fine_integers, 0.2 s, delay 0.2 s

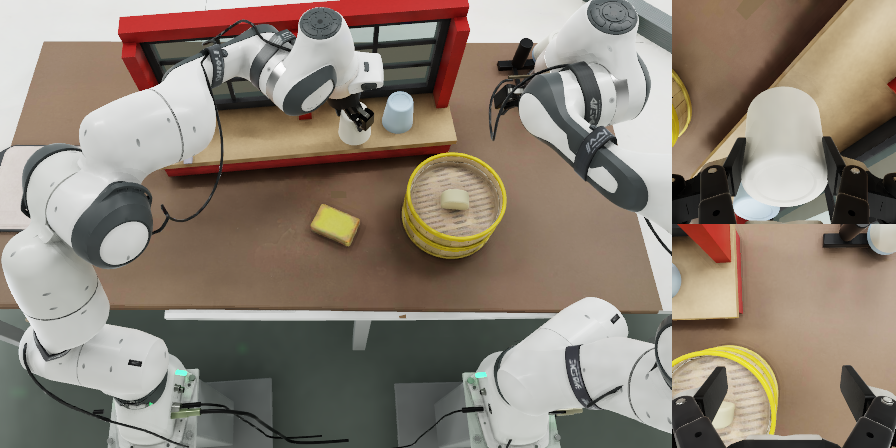R 488 -399 266, 28 2 -96, 6 -100 0, 88. L 529 -48 177, 16 -16 -97, 69 72 -1, 61. Camera -175 -22 1135, 42 1 -91, 0 -100 -1
48756,-39933,26584,-30977,-981,-4389,8760,52942,-4770,17738,10879,27224,-1389,6082

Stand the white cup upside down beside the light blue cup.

48752,-39932,26577,-30978,-981,-4387,8760,58119,-7107,13698,10386,27595,-1083,2063
